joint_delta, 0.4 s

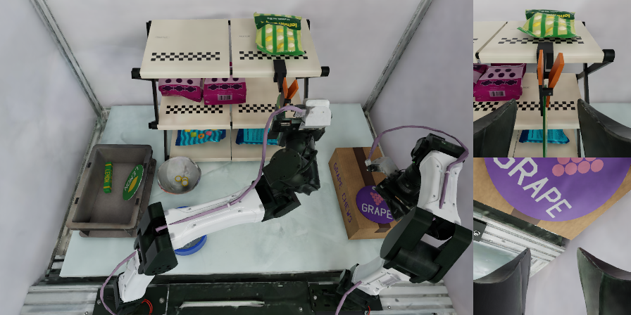R joints -31 90 82 -83 -1 -66, 202 -465 161, 0 1 -100, 57 -82 -1, 49. L joints -71 118 116 38 -67 34, 326 -119 448, 97 2 23, 2 -100 0, 62. Camera -129 18 925, 56 -2 -83, -2 -100 1

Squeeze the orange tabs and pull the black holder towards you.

R500501499506502492501 L505504519482511502501
